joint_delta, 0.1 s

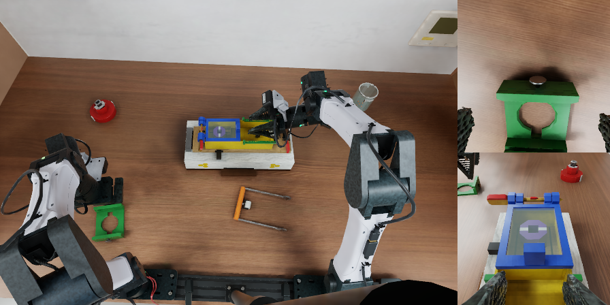R joints 8 120 87 -42 -69 -73, 401 -36 157, -3 94 -34, 100 3 0, 39. L joints 29 80 48 -55 0 20, 197 360 73, 4 2 -100, 18 -98 -1, 89. Camera -32 33 836, 45 0 -89, 3 -100 2

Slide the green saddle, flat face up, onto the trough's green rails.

R500500500500500500501 L512522475518500510501
